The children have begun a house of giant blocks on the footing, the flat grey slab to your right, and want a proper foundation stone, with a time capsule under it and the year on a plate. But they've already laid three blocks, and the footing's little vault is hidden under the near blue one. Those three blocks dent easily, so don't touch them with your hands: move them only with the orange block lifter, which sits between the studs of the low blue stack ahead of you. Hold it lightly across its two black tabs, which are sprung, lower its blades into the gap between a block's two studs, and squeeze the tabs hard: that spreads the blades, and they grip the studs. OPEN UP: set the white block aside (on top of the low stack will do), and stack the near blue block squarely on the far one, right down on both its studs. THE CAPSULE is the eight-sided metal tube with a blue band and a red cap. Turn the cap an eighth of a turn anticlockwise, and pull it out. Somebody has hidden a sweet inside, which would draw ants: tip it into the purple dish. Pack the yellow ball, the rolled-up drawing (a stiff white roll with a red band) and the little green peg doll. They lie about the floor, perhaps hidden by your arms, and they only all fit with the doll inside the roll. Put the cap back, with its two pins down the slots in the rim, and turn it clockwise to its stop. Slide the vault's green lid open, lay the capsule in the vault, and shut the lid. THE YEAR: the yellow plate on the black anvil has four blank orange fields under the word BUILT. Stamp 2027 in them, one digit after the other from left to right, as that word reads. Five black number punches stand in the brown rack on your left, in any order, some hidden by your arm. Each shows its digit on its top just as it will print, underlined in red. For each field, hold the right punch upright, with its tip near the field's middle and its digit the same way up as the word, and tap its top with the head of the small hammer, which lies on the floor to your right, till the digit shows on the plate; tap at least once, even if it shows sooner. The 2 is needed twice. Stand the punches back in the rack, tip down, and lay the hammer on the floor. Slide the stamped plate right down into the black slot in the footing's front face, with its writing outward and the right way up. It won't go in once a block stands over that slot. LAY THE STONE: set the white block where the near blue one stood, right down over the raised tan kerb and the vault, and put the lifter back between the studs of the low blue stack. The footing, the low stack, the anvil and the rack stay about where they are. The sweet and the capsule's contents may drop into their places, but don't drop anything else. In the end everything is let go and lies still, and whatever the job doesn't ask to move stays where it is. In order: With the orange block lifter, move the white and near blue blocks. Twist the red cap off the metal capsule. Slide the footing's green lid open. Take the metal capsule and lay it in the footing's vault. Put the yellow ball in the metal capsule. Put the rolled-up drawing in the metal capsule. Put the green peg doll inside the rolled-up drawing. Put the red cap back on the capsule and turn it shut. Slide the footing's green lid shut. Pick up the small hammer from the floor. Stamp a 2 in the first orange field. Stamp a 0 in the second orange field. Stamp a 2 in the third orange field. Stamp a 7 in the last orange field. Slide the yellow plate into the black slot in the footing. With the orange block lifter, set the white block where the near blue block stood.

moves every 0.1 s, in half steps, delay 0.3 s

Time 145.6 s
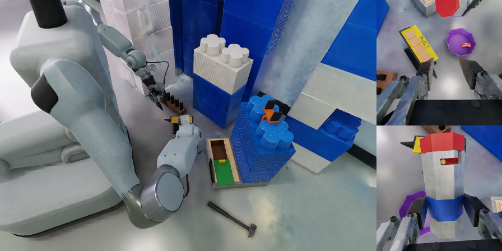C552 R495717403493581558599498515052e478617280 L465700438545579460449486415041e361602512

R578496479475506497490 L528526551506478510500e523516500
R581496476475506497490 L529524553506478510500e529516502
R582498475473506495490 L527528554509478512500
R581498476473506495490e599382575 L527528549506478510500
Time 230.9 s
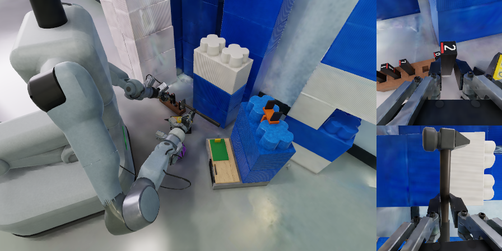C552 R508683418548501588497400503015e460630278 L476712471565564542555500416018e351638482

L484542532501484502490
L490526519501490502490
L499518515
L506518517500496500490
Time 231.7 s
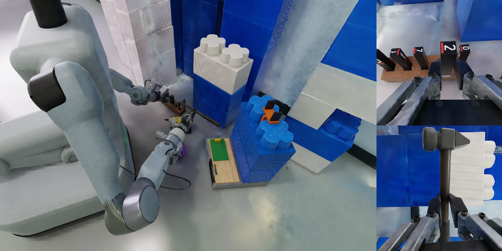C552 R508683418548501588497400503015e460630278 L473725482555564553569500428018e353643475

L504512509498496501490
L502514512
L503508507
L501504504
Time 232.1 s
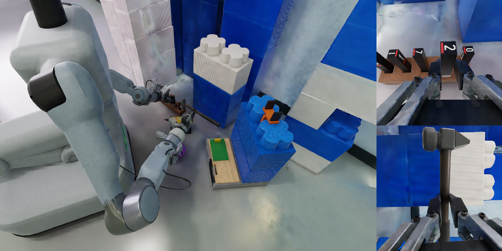C552 R508683418548501588497400503015e460630278 L474727484555564554570500429018e354645474

hold
hold
L497504499
L497504499
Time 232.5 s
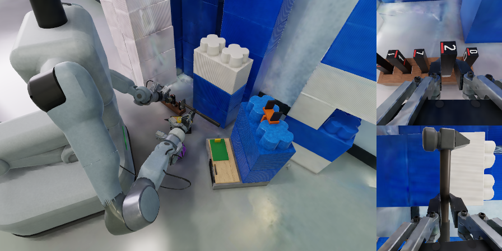C552 R508683418548501588497400503015e460630278 L475728486554564554571500430018e355645474

L497502499
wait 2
L511504511
L522508524
L519514523
L509522512
L501528502
L498528501
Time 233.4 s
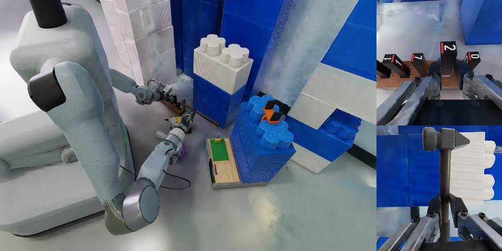C552 R508683418548501588497400503015e460630278 L477729488554565554571499430018e357646474

L500520500
L500516500
L502514499
L500516500
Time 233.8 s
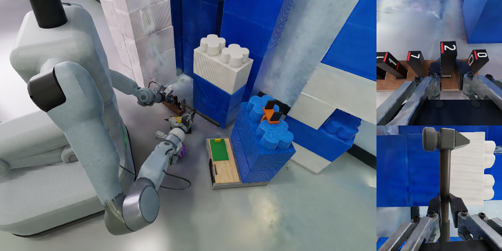C552 R508683418548501588497400503015e460630278 L478734489554565554571499430018e359647473

L499516498
L500514500
L500514500
L500508500
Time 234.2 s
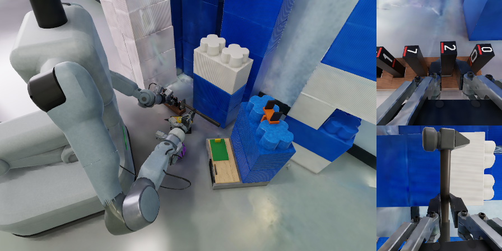C552 R508683418548501588497400503015e460630278 L478737489554565554571499430018e359648472

hold
hold
hold
L500500500502502499517
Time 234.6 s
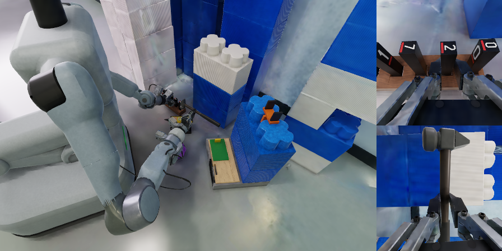C552 R508683418548501588497400503015e460630278 L478739489554565554571499430018e360648471

L500500500500502500517
L497500499501500502514
L497500499501500502505
L474472478500500500508
L451444455498500501507
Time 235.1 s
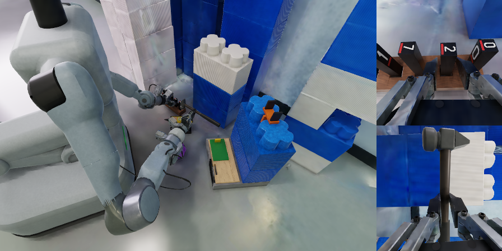C552 R508683418548501588497400503015e460630278 L478739489554564554571500429031e360648472

L448458471498500501505
L463480499
L469492520498500501500
L476494516
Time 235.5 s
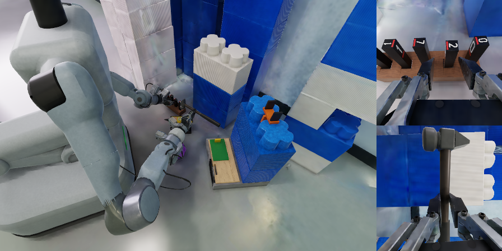C552 R508683418548501588497400503015e460630278 L472733485553565554571500430039e355646472

L483494511
L484498508
L484498508498498501500
L486498509e489494498
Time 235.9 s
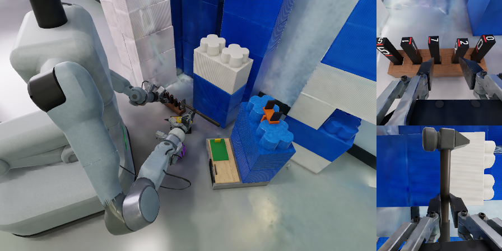C552 R508683418548501588497400503015e460630278 L466731487554565554571500430040e350642475

L486498509
L486498508
L491498504
hold
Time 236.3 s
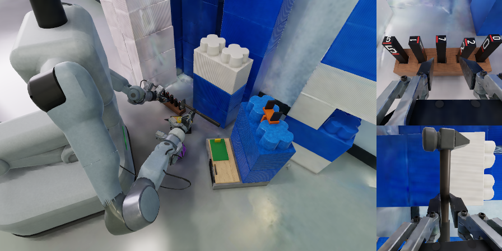C552 R508683418548501588497400503015e460630278 L464730489553566554572499430040e348640476

hold
hold
L511516513499500503500
L521526522
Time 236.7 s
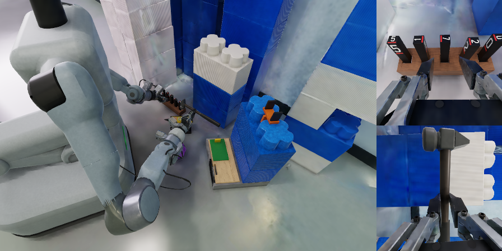C552 R508683418548501588497400503015e460630278 L463730490553566554572499430040e347639476

L523526527
L512518515
L509516512
L511516511
L511516513499500503500
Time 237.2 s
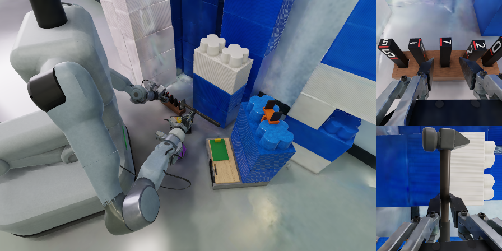C552 R508683418548501588497400503015e460630278 L466734493553566553572499430040e350641476

L508514510
L510510509
L507512508
L507512508
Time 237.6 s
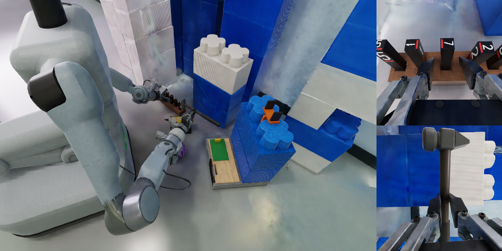C552 R508683418548501588497400503015e460630278 L468737496552567553571500430040e352642476

L507512508
L504508505
L500504500
hold
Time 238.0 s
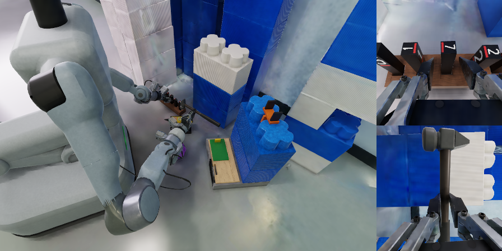C552 R508683418548501588497400503015e460630278 L470739497552567553571500430040e354643476

hold
L501504497
L501504497499500503500
L499504498501500502460
L500500500501500502460
L499500498501500502472
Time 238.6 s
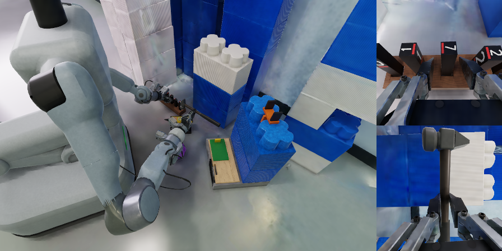C552 R508683418548501588497400503015e460630278 L470739498552567553572500430040e354643476

L500500500500500500484
L500500500500500500483
L500502500500500500483
L501472502
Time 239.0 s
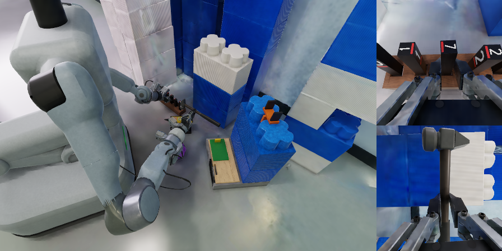C552 R508683418548501588497400503015e460630278 L470740497551568553571501430018e354643476

L501442502
L499426496
L493428488
L487434454499508498490
L483434427499516498490
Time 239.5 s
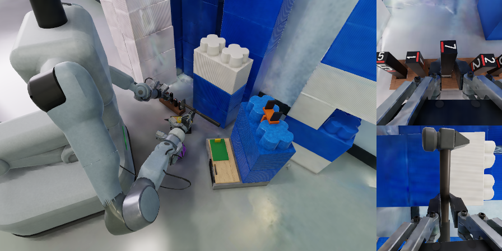C552 R508683418548501588497400503015e460630278 L469733498551568553572501430018e352641478

L497430413499526498490
L516422413499534498490e477468519
L527426413501536497490e486474520
L527436413500536496490
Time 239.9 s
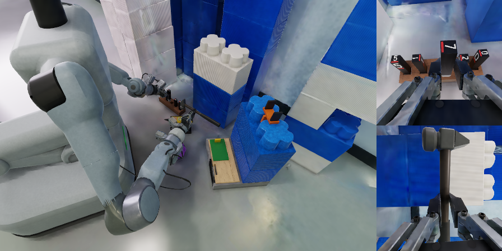C552 R508683418548501588497400503015e460630278 L467720488555567549566501425018e347635482

L524454418499534496490
L521466426499530498490
L518474440501526497490
L520480439501526497490
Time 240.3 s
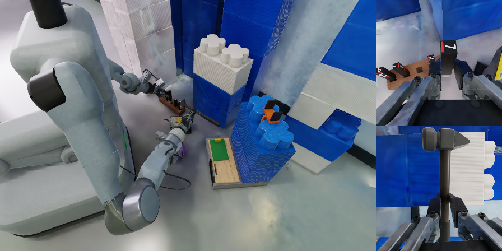C552 R508683418548501588497400503015e460630278 L471707471567566534545500411018e345630486

L519488433501528497490e508502503
L518490440499524498490
L516500447500522500490
L517504450501522497490
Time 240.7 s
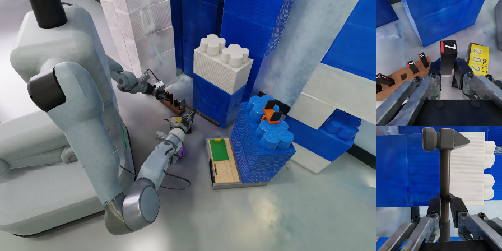C552 R508683418548501588497400503015e460630278 L475703458573566520527500404018e347628489

L514510458501518497490
L509510467502514499490
L508506476500510500490
L505510485500506500490
